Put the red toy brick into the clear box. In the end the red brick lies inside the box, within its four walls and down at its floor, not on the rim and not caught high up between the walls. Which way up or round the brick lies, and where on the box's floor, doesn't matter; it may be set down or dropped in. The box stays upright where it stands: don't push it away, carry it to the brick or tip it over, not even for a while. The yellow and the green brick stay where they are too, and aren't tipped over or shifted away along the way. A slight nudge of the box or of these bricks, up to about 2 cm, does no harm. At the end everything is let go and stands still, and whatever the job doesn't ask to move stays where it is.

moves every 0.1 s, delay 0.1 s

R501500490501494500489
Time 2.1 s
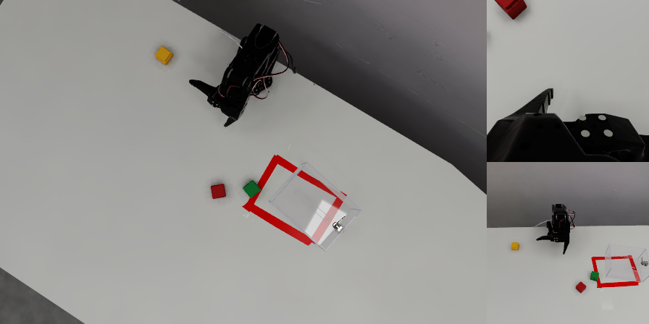C587 R485739292476587457583495444114

R502500480503488500489
R503501469506480501473
R504501461507475503479
R505502456508473504466
R504501453508471506477
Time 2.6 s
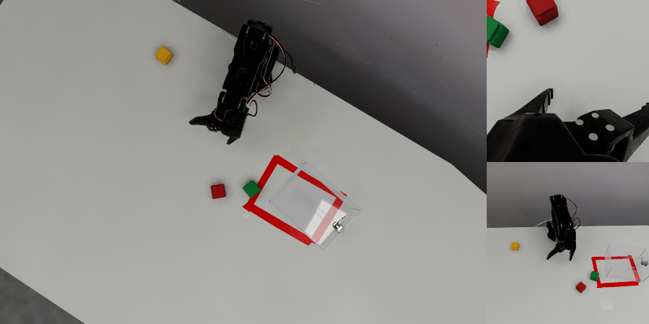C587 R486740279487591461595501470082

R504500457507473506486
R503500461505477505500
R503500471503483504500
R503501480503488503500
R502501490502493501500
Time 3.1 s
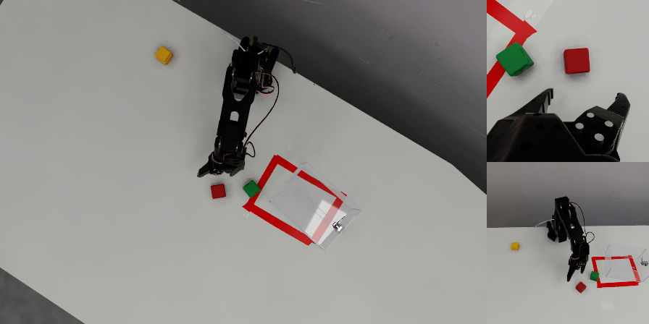C587 R488740259493594466599511512064

R501501496
hold
hold
hold
hold
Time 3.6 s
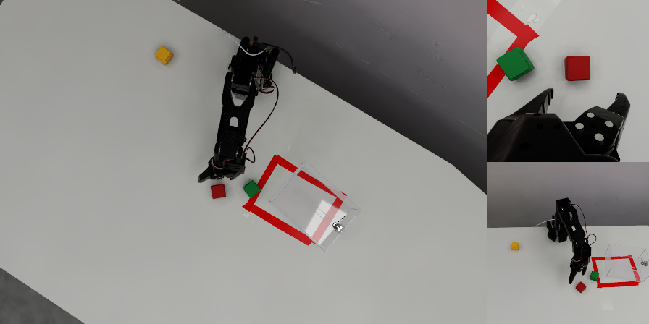C587 R488740258493594467598512514064

hold
hold
hold
R499507495506500499500
R498514491512500498500
R498511493509500498500
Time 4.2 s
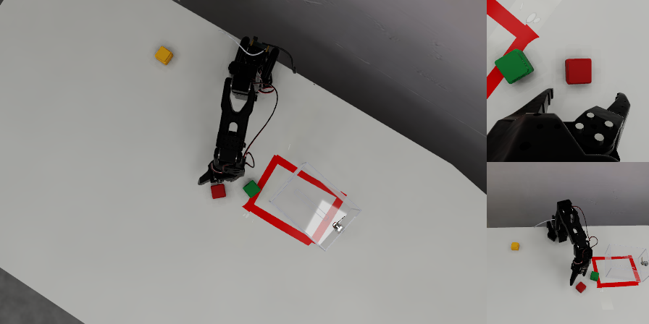C587 R488743256495597476598509515064

R497508493507500499493
R497508493507500499493
R497507494506500499500
R497506496505501499500
R496506497504501499500
